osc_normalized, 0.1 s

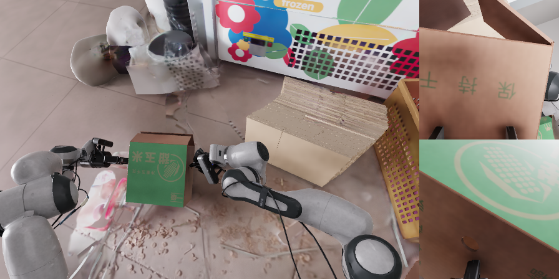R 544 -15 175, 9 81 -59, 66 40 64, 0. L 552 264 183, -4 -100 -1, -34 1 94, 55. Camera 154 -207 1097, 49 12 -87, 6 -99 -10

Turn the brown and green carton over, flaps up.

[-0.011, 0.001, 0.029, 0.005, 0.005, 0.009, 1.00, -0.018, 0.000, 0.027, -0.003, -0.103, 0.006, -0.23]
